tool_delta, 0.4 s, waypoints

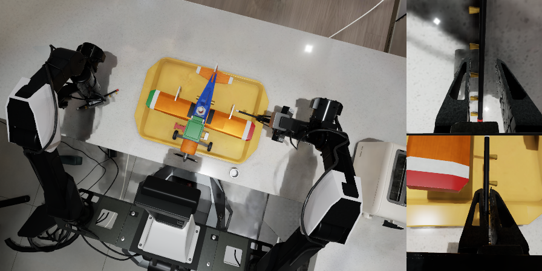R 182 730 115, -73 58 35, 32 -16 93, 5. L -379 794 197, -23 97 -11, -44 0 90, 23. Camera 810, -1 100 9, 100 1 0

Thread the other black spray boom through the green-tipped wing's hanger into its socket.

R504500507500500500495 L501499505501501500499
